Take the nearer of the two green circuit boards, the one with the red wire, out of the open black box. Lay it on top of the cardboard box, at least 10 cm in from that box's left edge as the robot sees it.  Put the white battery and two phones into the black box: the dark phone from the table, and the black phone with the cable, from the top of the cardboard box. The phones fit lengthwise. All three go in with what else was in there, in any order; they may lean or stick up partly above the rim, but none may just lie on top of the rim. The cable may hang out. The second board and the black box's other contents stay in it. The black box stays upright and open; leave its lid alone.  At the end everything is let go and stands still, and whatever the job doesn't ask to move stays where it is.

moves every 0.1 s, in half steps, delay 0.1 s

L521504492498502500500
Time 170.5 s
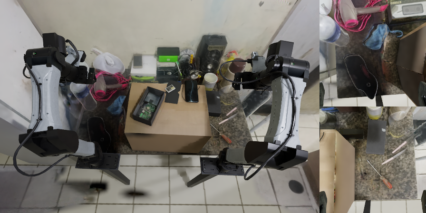C560 R591636361501588548600501497098 L416639370503589545600500494098

L542506484496506502500
L563510472494508501488
L570506464494506501488
L566502462496502502494
L566502464496500502491
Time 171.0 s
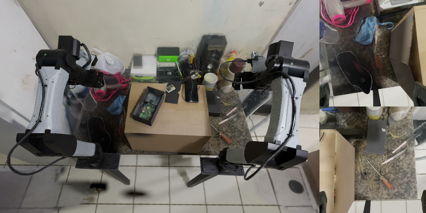C560 R591636361501588548600501497098 L428641366507592539599499484087

L566506464494498503491
L566506464494498503495
L566506464496498502492
L567508466496496502492
L565510466496496502500
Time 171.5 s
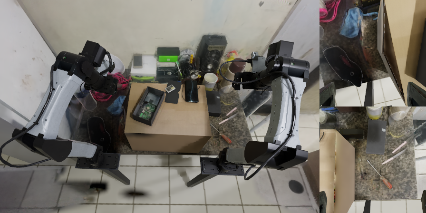C560 R591636361501588548600501497098 L445643358508594533597500476073

L565514468496496502491
L567518472494496501491
L567522472494496501500
L567526472492498503493
L567530472492498503493
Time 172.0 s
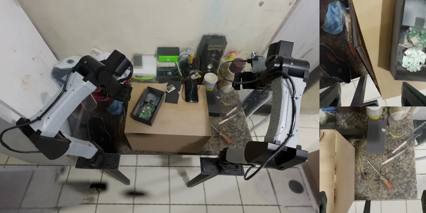C560 R591636361501588548600501497098 L462647350509596528595500469060

L567532474491498505500
L542520484494496503500
L535520489496496502500
L533518491498498500500
L539522488496500502500
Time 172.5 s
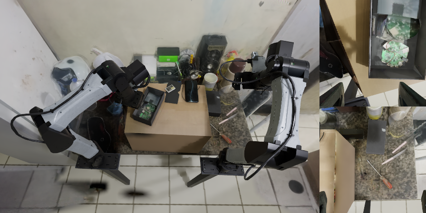C560 R591636361501588548600501497098 L472652345507597522594501466057

L535524491496500502500
L529520493496500502500
L521512494
L519510494
L518512496498500498500
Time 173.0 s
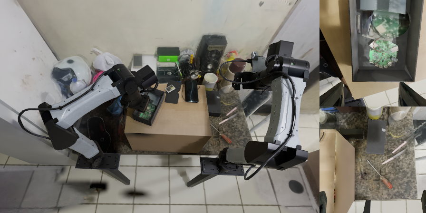C560 R591636361501588548600501497098 L477655343506598519593502464057

L518514496
L519516494
L521514492496500500500
L517512494
L512508497
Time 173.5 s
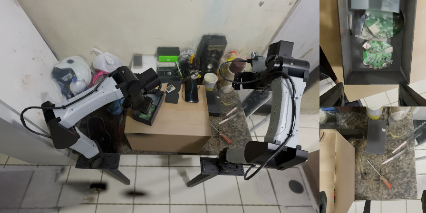C560 R591636361501588548600501497098 L480657342505598519593502463057

L508502497
L508502497
L508502497
L508502497
L506502499
L504502498
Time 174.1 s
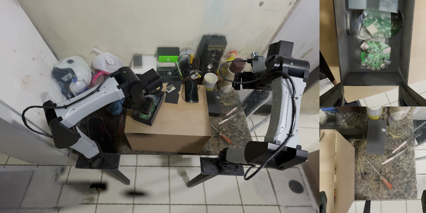C560 R591636361501588548600501497098 L481658342506598519593502463057

hold
hold
hold
hold
L507516509489500505500
L512534517479500508500
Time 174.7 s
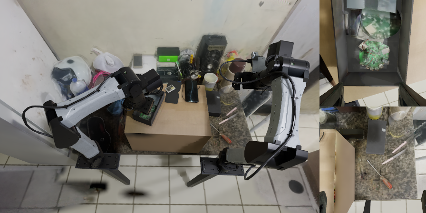C560 R591636361501588548600501497098 L481659342505598517593501464057

L514546517473500510500
L510542517475502506500
L509530511482504500500
L505526507486504499500
L502526504492504497500
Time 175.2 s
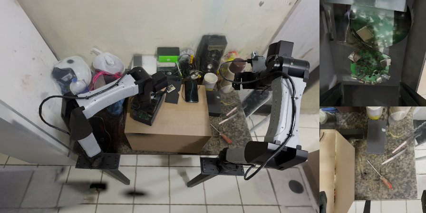C560 R591636361501588548600501497098 L483669344498600502594503465057

L498532504494504499500
L494534501
L494534503
L494526503
L494518503
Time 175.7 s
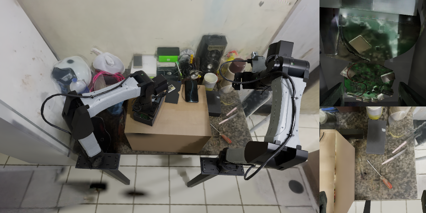C560 R591636361501588548600501497098 L484676344498600499593501464057

L496508504
L495504506
L495502506
L496502504
L496502504500502500494
L495502506500502500494
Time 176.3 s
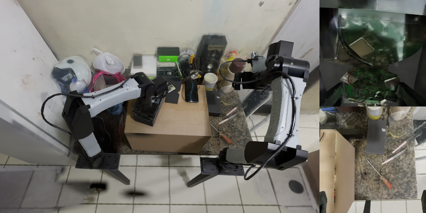C560 R591636361501588548600501497098 L484678344498600499593501464056

L493500505500502500488
L494500503500500500488
L494500501500500502488
L496500502502500502494
L496500502502500502494
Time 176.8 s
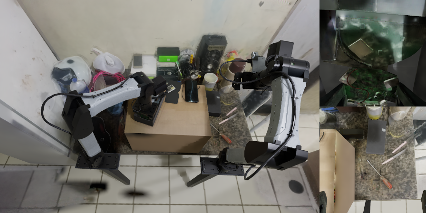C560 R591636361501588548600501497098 L484678344499600498593500463052

L496486502502500502494
L496474502502500502504
L499460506
L507450511504500496500
L515432515515500489500
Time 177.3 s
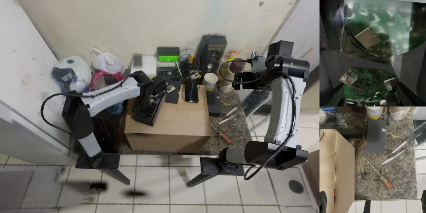C560 R591636361501588548600501497098 L483675343497600496593501463052

L513420515523500488500
L511416513525500488500
L509412511527500486500
L509430507523500488500
L510450503517498490500
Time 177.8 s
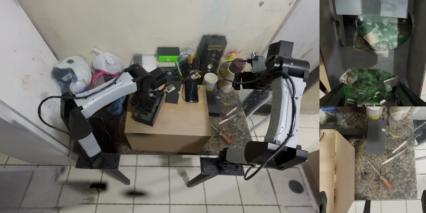C560 R591636361501588548600501497098 L483665346501600506593502462052

L508466501511498493500
L508468499509498493500
L508468499509498493500
L508468499509498491500
L506474499507498493500
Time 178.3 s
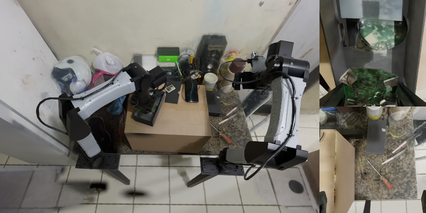C560 R591636361501588548600501497098 L484663346502600509593502463052

L502482498505498494500
L502490498
hold
hold
hold
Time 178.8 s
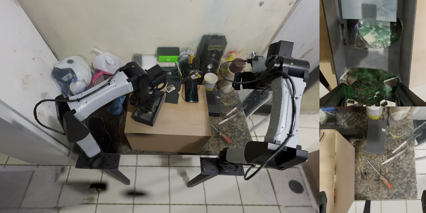C560 R591636361501588548600501497098 L484660346503599510593501464052

hold
R494510520500490500500 L526502506500506498500
R488522541500480500500 L551502513502512496500
R484532559500472500500 L575508519500520496500
R476540564500466500500 L586522524498524498500
R472538562500462500500 L592526527498526498500
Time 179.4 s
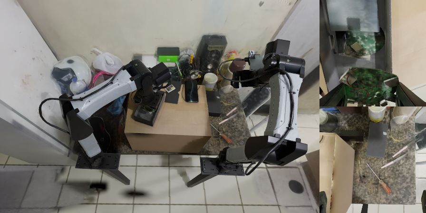C560 R591639367498588548600500504098 L491658348508599513591498459052

R474526544500470502500 L569524516498522498500
R474526546502470502500 L569524515498524496500
R471526554504466502500 L577526515498526496500
R468532561502462502500 L592530521499528494500
R472526546500470502500 L569534511494524497500
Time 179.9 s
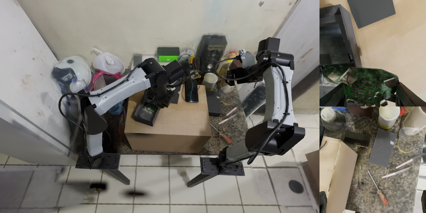C560 R588646377490588546598500521098 L506659352513598515586496449052

R471522554504466500500 L554548507489520505500
R470516567510462501500 L546558504485518513500
R471516570510462501500 L540566502485516515500
R469520573508460501500 L528582499482512516500
R467516577510458501500 L514584495482510516500
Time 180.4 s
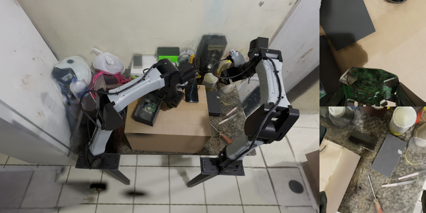C560 R585655389481590540591501541098 L515666355510599510581498441052

R467512575512460501500 L509574495484508517500
R465518573510458503495 L507568493485506515500
R465520577510456503495 L507564493485506513500
R465520571510460503500 L507556493487506511500
R464530565508458503500 L505548492489506507500
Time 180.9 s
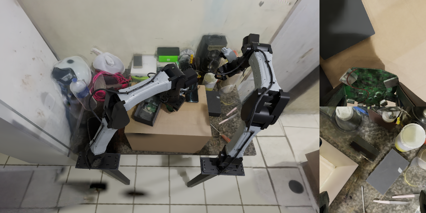C560 R582661402473589537581500558094 L516674355503600506581501441052

R464536565508454503500 L505544492489506505500
R467528553508460503500 L503540492489506505500
R465540549506456503500 L501540490489506507500
R465544547506454503500 L501540490489504507500
R468534541508460503500 L501540490489504507500
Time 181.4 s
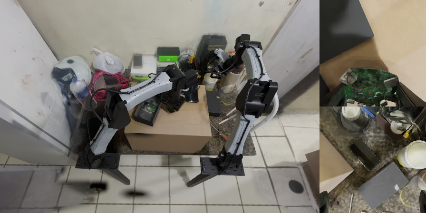C560 R579672413465589530564500577094 L516675355502600506580501441052

R469548533506458505500 L501540492489504507500
R469554529506456505500 L501540492489504507500
R471546527506460505500 L501536492491504505500
R470560517504460504500 L501524494494504503514
R471564513506456505500 L500510498498502500514
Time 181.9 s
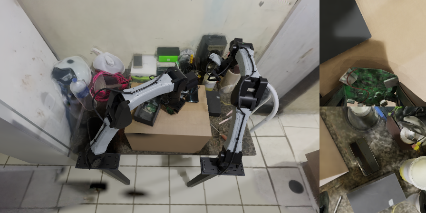C560 R577683417459589521548501588094 L516680354500600502580501440054

R473554512506460505500 L500502500500502500509
R473562508504460504495 L500480500502504496500
R473568506504460504495 L500458500507506493500
R472568503504460504500 L502446502509508489500
R472576501503460506500 L502422518516512481500
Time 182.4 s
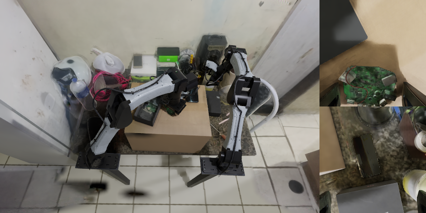C560 R575697418456589511528502596089 L516681354500600501578501438065

R472578501503460506500 L501396534522518476500
R474572504503462506500 L498380544525520472500
R474574504503474506500 L492398566525518474494
R472574503506482505500 L484426585522516480494
R470578499504490504500 L481450595518516484494
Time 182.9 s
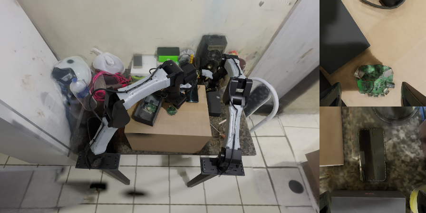C560 R574714418455589502509503600089 L517671360510599508571498429061

R471566491497492506500 L489462577515514487500
R473562489497494506500 L495482572511514489493
R474562494499496506500 L500496566509514493494
R475564490495496506500 L500498564509514493500
R475558488495496506500 L496494560509512493500
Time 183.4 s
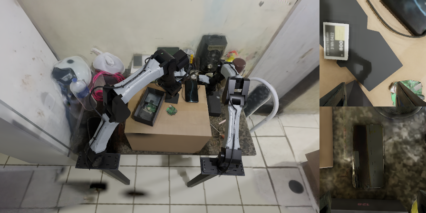C560 R572725418455589503506500600089 L515667374517598513565499424052

R475552490495498506500 L497490550509510491500
R477542490495498506500 L500486538509506491500
R477536492495498506500 L499488530507506493500
R479534492495498506500 L499490528505504494500
R479534490495498506500 L499492530507504493500
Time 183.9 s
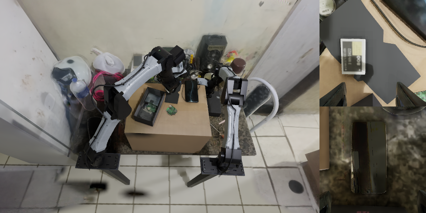C560 R571731418455589503506500600089 L515668381521597515560499420052

R479536490495498506500 L497492530507502493500
R477536490495498506500 L493492528505502494500
R477536490495498506500 L490492523
R477530490495498506500 L494492522
R479524490495498506500 L495490516
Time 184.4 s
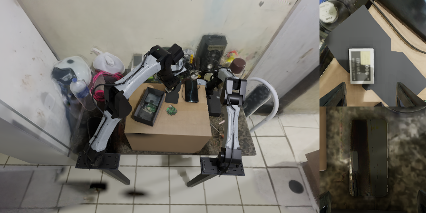C560 R571734418455589503505500600089 L515669385523596516558500419052

R481520492495498506500 L495488512
R481520492495498506500 L495486510505498494500
R481518492495500506500 L495484510504498496500
R480516494497500506500 L491484507
R482512496497500506500 L491478505
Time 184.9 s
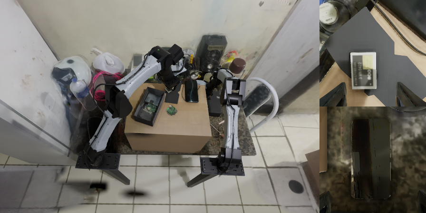C560 R570736417454589502505501600089 L515671386523596516558500418052

R488508495 L497478508505498494500
R494506495 L500480504505500494500
L502482502
L502482500
L500486498
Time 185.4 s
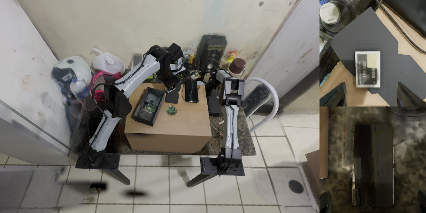C560 R568737417452588500505502600089 L514669387524596517558500419052

L500492498
hold
L498506498
L498506498
R502496502 L498506498
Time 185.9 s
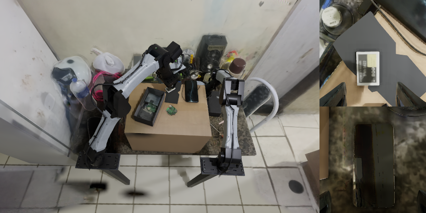C560 R568738416452588500505503600089 L514668387525595518558500419052

R502496502
R502496502
R502496502
R502496502
R502496502
R502496502
R492516503 L502508502498500502500
R482536502 L504516504
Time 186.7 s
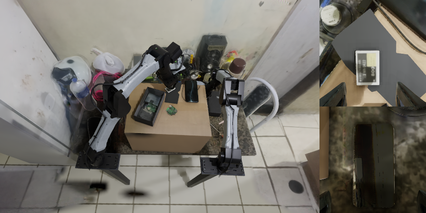C560 R568738416452588500505502600089 L514668387525595517558500419052

R472560501 L507528509496498504500
R461582488 L509542513495498508500
R459594482492502501500 L511552515495498508500
R462592480490502501500 L509566515491498511500
R475574484492502499500 L507572513491498513500
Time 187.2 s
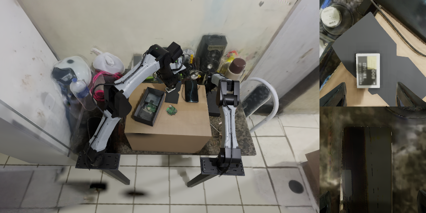C560 R562749418452588503505500600089 L515670388525595517558500419052

R487558491494502499500 L505572511491498513500
R494538497 L501562508493498509500
R498528504 L501550506495498508500
R499516508 L498546504495498508500
R499512508 L498532504497498508500
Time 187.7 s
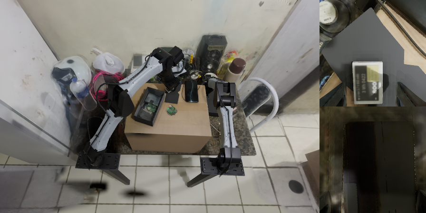C560 R560756416452588500506503600089 L516676388522596514558499419052

R499512508 L496526502497498508500
R499512508 L498522504497498506500
R499512508 L498522504497498506500
R499512506 L498522504497498506500
R500510502500500500494 L498522504497498506494
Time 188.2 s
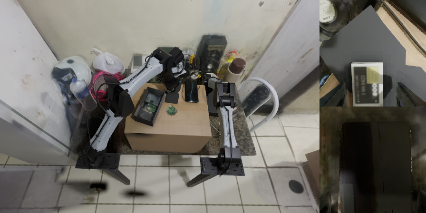C560 R560756417452588501506502600089 L516677388521597514558499419052

R500510498500500500494 L500518504500498504494
R498510496498500500488 L500508504500500502488
R499510494498500500488 L500500502502500500488
R501510492498500498488 L502500502500500500488
R501510492496500498488 L500500500500500500488
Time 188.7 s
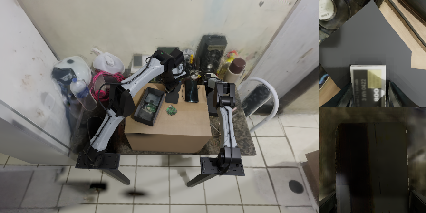C560 R560756418452587502506501600072 L516680389519597513558499419035

R501508492496500498488 L502500500500500500488
R501508492498500498494 L500500498500500500488
R501510492498500498494 L500500500500500500494
R503508492496500498494 L500502498500500500494
R501498492496500498504 L500476500505500494494
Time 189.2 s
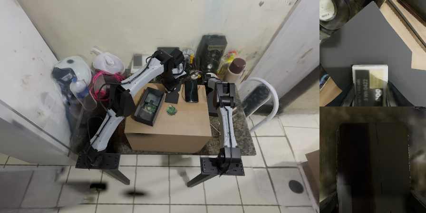C560 R560756418451587502506501600070 L516680389519597513558499419033

R501488492 L500450500507500489504
R501474492 L493424489512498483500
R501460494 L486396481516498475500
R500450496 L480380474519496474500
R502424500 L466392455510486483500
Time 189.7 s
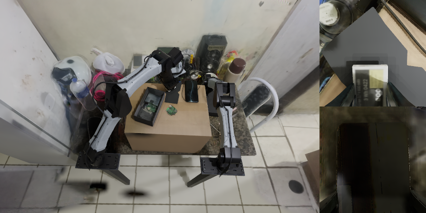C560 R560756417451587501506502600070 L515674388524595518558501419033

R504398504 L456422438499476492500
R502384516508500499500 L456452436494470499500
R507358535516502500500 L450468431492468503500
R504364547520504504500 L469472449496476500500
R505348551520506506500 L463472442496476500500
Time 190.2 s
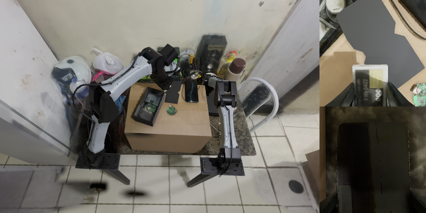C560 R561752411455589494506510599070 L507664379524595521569499428033

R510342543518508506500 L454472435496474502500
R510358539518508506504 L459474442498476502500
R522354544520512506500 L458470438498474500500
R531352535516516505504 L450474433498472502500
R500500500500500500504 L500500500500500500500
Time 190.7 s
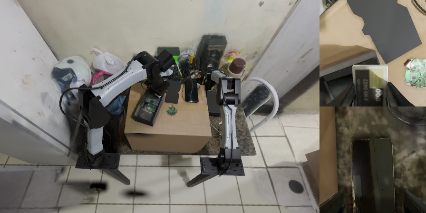C560 R561736413455589496509509599057 L499663367516597519579499439033

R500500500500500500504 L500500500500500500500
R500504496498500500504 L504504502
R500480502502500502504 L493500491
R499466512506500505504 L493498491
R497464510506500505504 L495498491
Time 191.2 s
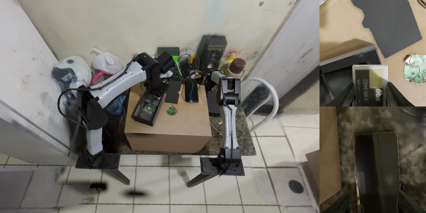C560 R562740412457590494510511599046 L500663368516597520579499439033

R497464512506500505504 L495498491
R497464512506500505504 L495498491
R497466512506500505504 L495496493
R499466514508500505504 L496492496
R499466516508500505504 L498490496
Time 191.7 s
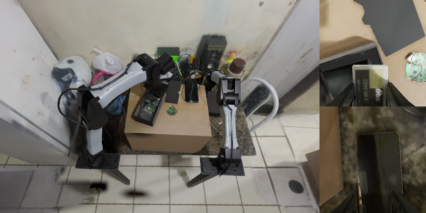C560 R562740411456590493510512599034 L499664367515597518579499439033

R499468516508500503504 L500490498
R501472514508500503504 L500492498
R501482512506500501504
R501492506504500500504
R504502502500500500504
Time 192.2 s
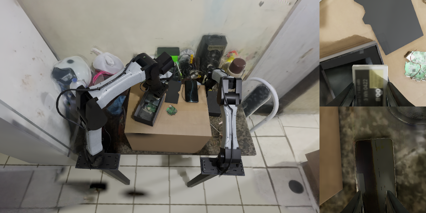C560 R562735413455589496510510599024 L499663367516597519579499439033

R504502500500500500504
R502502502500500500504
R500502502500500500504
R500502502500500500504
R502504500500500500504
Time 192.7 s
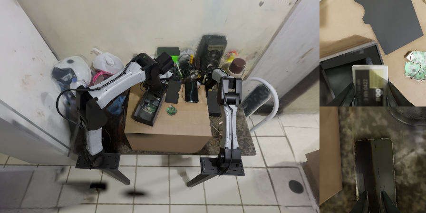C560 R562735413455589496510509599013 L499663367516597519579499439033

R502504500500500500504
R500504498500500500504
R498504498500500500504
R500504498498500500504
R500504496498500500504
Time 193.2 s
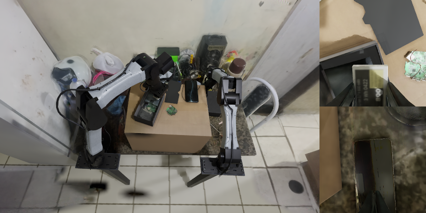C560 R562735413455589496510509599002 L499663367516597519579499439033

R500504500500500500504
R500506498
R500504496
R502518500500498500540 L493496491500496500500
R504530504502498498540 L484494480498492502500
R505544507502496498540 L470492461496484502500
R506558505502496498540 L459496446496476504500
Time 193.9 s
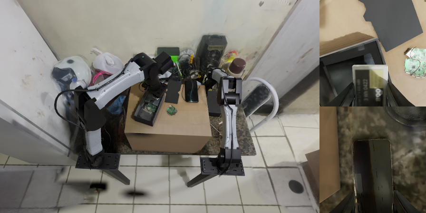C560 R562735414455589498509507599044 L497662365516597519580499440033

R506566499500494498538 L455496440493472505500
R507562495500496498518 L459498446495470506500
R506552497 L466502457495470506500
R507540495 L476508474497478506500
R507546489496498496500 L480510480497480506500
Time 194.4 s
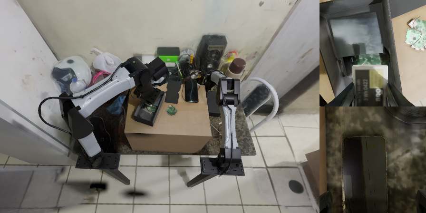C560 R562741416455589500507503600087 L490658354512598518587498451033

R507552487 L480510480497482506500
R507554485 L480508478497484506500
R507552485496498496500 L484506480498486504500
R507548485 L485508485498486504500
R508550481494498495500 L485510485497486506500
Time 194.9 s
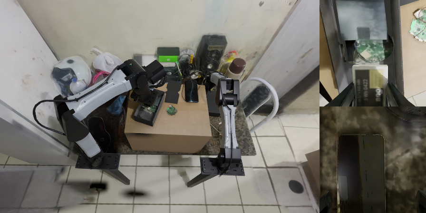C560 R562743417455589502505501600087 L487658350510598517590498457033

R506556474492498495500 L485510485497488506500
R507560472492498495500 L487510485499488506500
R507556471492498495500 L489510491499490506500
R507552471490500495500 L492512495499492506500
R507546472490500495500 L494512499499494506500
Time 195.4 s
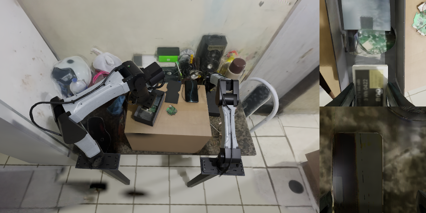C560 R562746417455589503504499600087 L485657348509598517592498461033

R506544474490500495500 L494514499499494506500
R506544474490500495500 L494514499499496506500
R506542474490500495500 L496514500500496504500
R506536478492500497500 L498510500
R503522486 L500506500
